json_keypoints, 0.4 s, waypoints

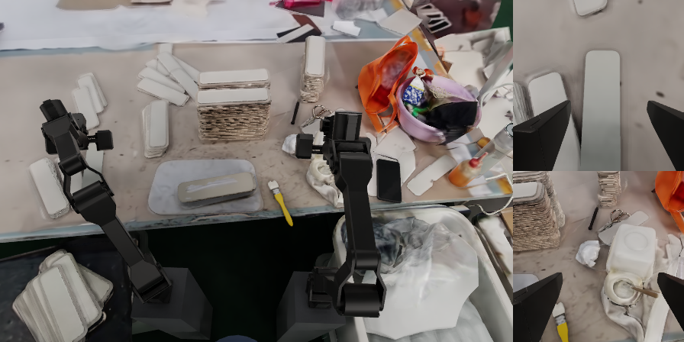R 353 -229 269, 76 1 -65, -1 -100 -3, 86. L 435 535 104, 44 23 -87, 25 -96 -13, 69. Camera -180 -38 947, 54 0 -84, 3 -100 2
{"right": {"points": [261.9, -230.4, 346.6, 353.7, -176.1, 270.2, 352.8, -282.1, 267.4]}, "left": {"points": [382.1, 507.2, 208.2, 445.8, 492.1, 98.2, 423.8, 577.4, 109.6]}}

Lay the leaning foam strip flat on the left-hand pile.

{"left": {"points": [386.0, 525.1, 170.6, 450.8, 510.2, 61.2, 428.7, 595.4, 72.5]}}
